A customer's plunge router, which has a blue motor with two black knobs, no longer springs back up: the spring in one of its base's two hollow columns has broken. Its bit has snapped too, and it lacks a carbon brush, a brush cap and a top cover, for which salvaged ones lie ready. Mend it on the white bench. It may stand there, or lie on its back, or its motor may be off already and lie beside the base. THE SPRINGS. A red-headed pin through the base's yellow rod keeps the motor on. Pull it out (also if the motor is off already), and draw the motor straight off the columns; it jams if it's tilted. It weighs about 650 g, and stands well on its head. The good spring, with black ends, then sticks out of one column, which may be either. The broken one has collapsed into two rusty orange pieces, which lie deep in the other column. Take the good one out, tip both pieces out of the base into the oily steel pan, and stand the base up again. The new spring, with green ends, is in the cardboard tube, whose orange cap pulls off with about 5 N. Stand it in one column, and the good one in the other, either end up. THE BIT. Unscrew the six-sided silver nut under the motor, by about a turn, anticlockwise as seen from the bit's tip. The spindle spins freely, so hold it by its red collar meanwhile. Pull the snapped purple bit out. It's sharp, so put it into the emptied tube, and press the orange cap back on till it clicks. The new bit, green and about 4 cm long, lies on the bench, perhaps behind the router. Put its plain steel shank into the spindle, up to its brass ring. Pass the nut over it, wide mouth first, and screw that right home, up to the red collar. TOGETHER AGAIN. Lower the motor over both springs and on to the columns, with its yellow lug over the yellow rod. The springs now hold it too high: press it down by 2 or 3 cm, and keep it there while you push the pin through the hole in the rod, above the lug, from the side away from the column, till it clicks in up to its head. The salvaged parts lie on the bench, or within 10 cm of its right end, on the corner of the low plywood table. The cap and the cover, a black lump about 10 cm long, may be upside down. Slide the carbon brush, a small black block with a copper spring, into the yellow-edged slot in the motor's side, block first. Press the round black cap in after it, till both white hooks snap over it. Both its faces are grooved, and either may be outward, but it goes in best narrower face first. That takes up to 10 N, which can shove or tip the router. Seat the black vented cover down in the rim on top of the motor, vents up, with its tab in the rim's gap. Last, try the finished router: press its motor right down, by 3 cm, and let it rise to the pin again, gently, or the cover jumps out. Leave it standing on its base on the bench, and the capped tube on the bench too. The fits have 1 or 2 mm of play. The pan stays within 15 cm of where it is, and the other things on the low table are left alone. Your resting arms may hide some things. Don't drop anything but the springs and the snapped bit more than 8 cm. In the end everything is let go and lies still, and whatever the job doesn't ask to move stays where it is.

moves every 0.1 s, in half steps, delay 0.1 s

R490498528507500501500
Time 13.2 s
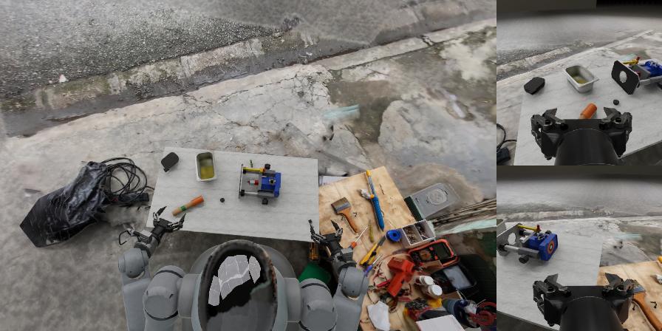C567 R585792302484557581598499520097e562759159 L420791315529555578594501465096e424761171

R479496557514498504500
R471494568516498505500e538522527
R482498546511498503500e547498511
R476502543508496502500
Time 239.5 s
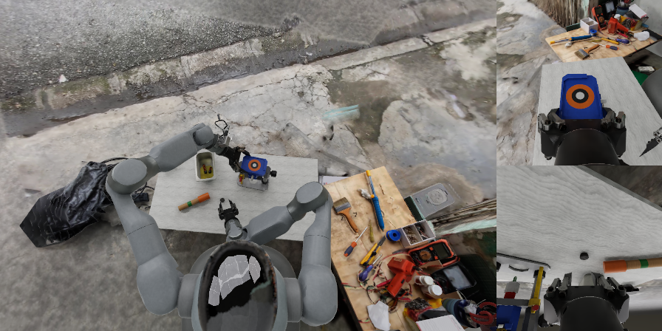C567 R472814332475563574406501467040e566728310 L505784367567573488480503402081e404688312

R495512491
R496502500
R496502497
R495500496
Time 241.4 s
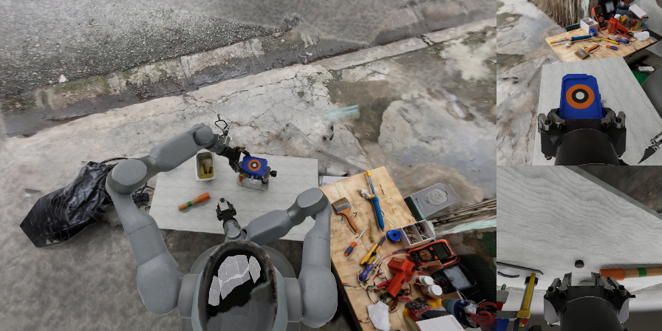C567 R469821333473563572407501464040e568737306 L505784367567573488480503402081e404688312

R500520521
R500512512
R498510508e513530482
R498510508e515536478
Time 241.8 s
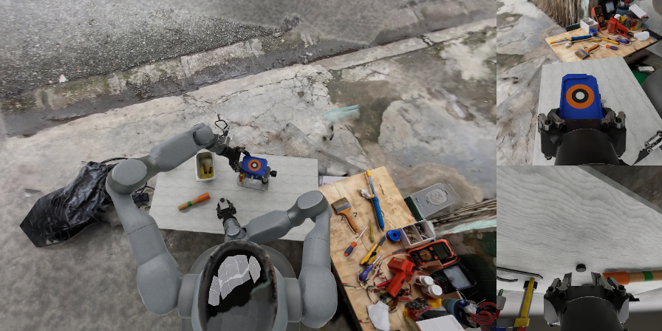C567 R469824335473563573407501464040e569741304 L505784367567573488480503402081e404688312

R504514511
R501508515
R501510511
R499510510e509526484
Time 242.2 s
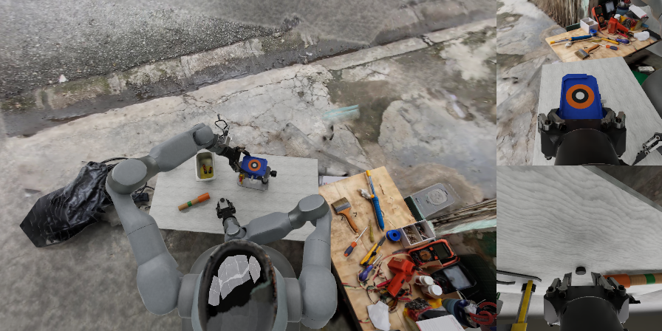C567 R468826336473563573406501465040e571746302 L505784367567573488480503402081e404688312

R498506505e512530480
R505504504
R504500507
R503500505502500499460
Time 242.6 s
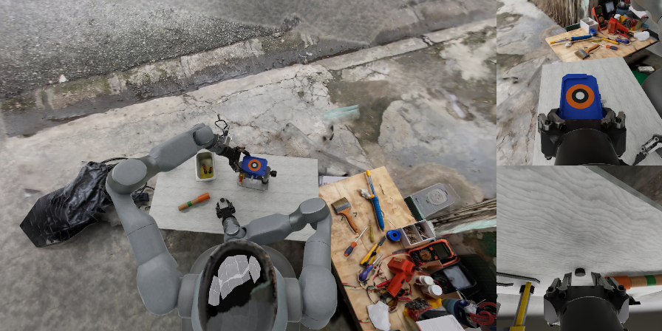C567 R468827337473563573406501465040e572749299 L505784367567573488480503402081e404688312

R502500504502500499460
R502500504500500500472
R504502503500500500479
R504500503500500500479
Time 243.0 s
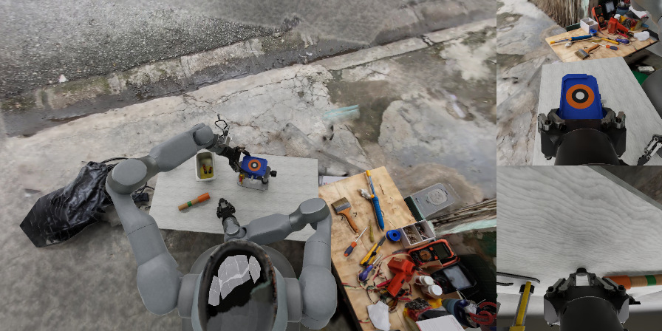C567 R468827337473563573407501464022e572749299 L505784367567573488480503402081e404688312

R504500503502500499479
R504500503
R504502503
hold
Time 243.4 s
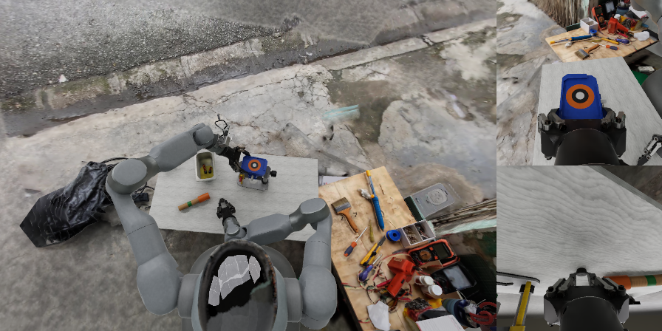C567 R468827337473563573407501464022e573749299 L505784367567573488480503402081e404688312

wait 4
R510470501501500502490
R517442502500498504490
R540448503504494511490
R563472502505492518490e609484458
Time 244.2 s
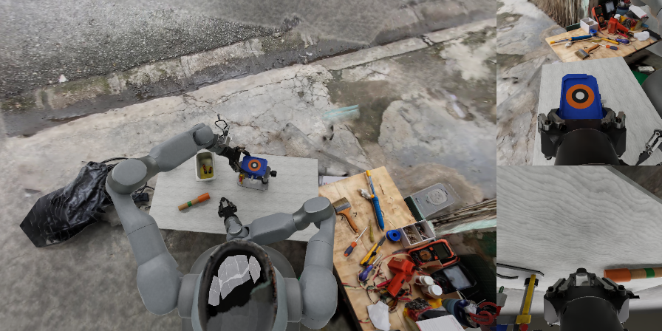C567 R470821337470561573407499463022e577746299 L505784367567573488480503402081e404688312

R583496498505492518490e623484442
R556500499501496511490
R558500498502496508490
R559488500507492517490
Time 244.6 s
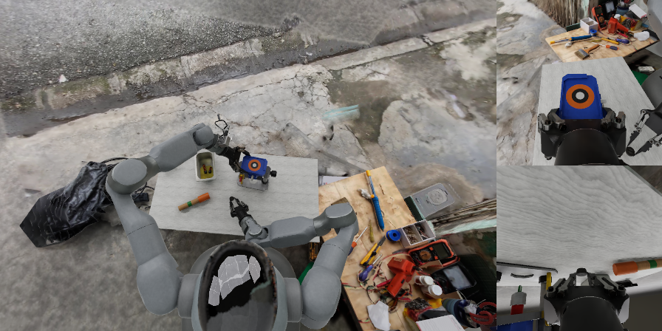C567 R481819337460555573410490457022e596742291 L505784367567573488480503402081e404688312

R585496501505492518490
R561500503502496508490
R532500505478526535490e538522445
R500494500453548569490e529560425
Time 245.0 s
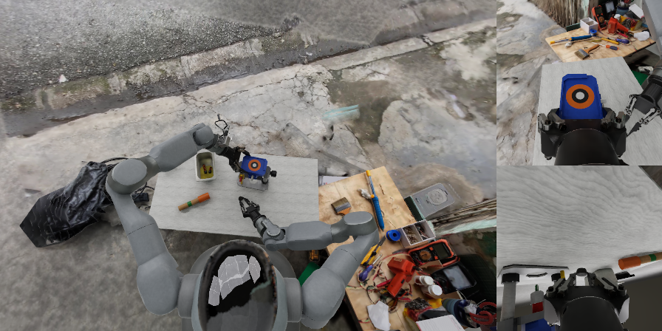C567 R493818337452549572413478457022e609739281 L505784367567573488480503402081e404688312

R502494504447556579490
R503484514450558580490
R504486511450558580490e509574399
R504486511450558580490e500584384
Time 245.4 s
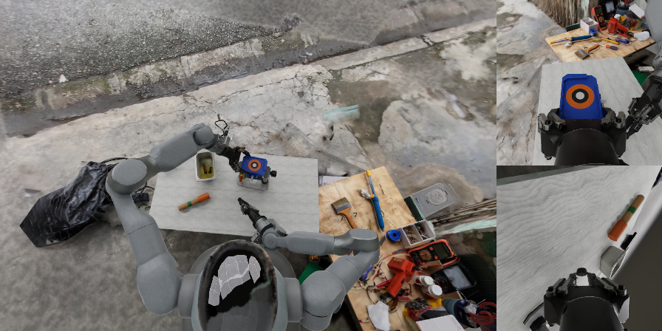C567 R493820336452551571434425510022e613751266 L505784367567573488480503402081e404688312

R506484515448560581490
R506480519450558580490
R501482515450558580490e461574387
R503484514449558578490e443576379
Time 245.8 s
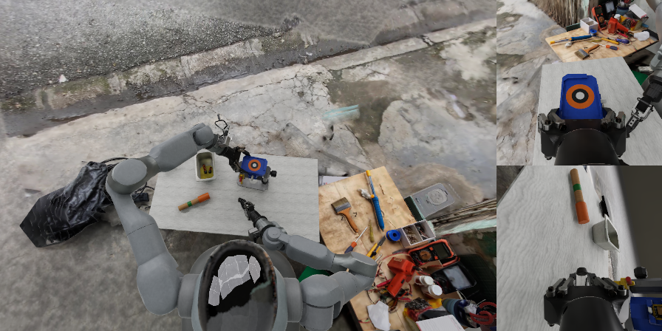C567 R494821335452553570498419559022e610766244 L505784367567573488480503402081e404688312

R502482517448560581490
R504478520451560581490
R510472518464550547490
R520468519481536520490
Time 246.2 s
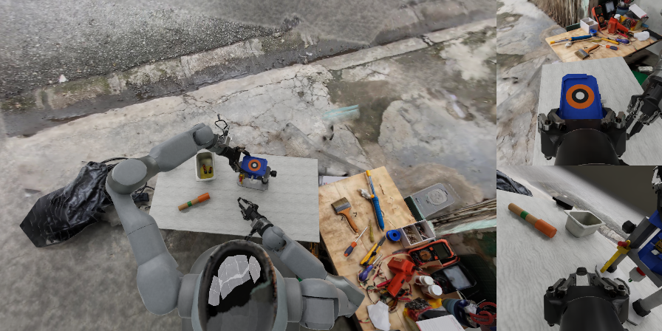C567 R494821335453554569560462571022e597779223 L505784367567573488480503402081e404688312

R501462515497516511490
R498486505e454520461
R502492504495504496490e298552381
R506480506481518499490
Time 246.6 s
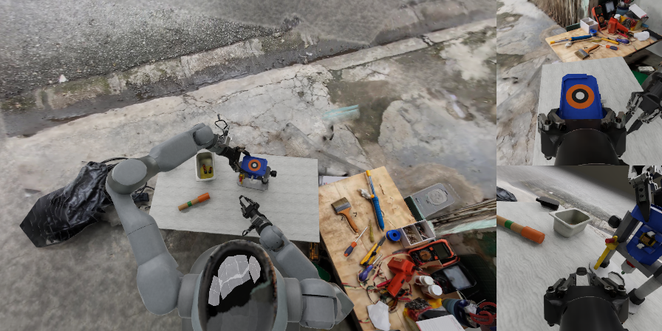C567 R495817337457556571567467566022e583784215 L505784367567573488480503402081e404688312

R522472511480530509490e212518395
R530480509483528511490e309498438
R514486508494516510490
R507492508
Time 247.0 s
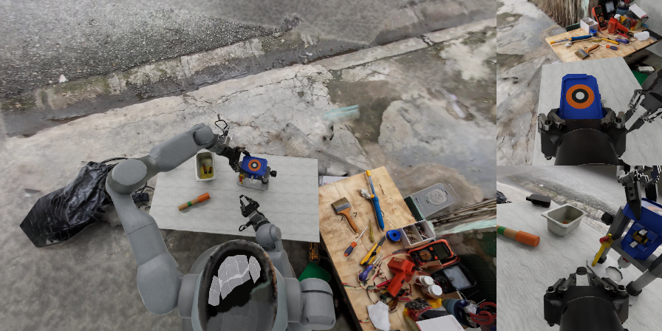C567 R496815337463561570575475561022e546788198 L505784367567573488480503402081e404688312

R504496503
R504498503
R504498503
R504496503
R504496503
R504496503
R504496503
R504496503
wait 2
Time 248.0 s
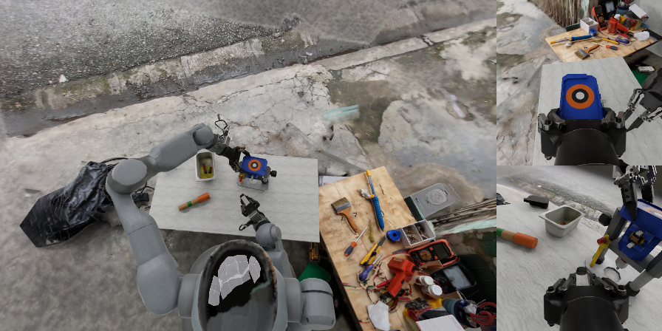C567 R497814337464561571576475560022e545788198 L505784367567573488480503402081e404688312

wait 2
R513498499505496509490
R524496498510494518490
R537504496509496516490
R523506496504498507490e562498496
R519506497503498505490e574500503
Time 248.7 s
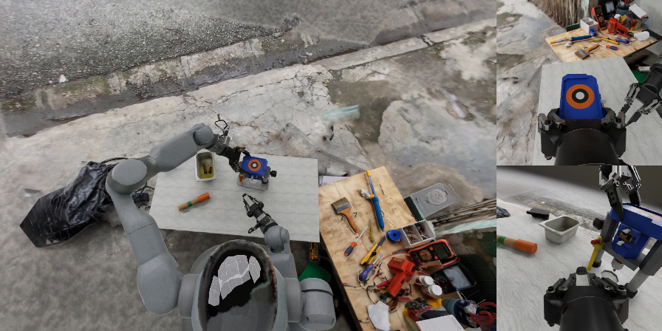C567 R500812338456552573577480561022e548787194 L505784367567573488480503402081e404688312

R512502498506494506490
R517506498504496507490
R516506496502498508490e549494498
R514504497504498507490e560492501
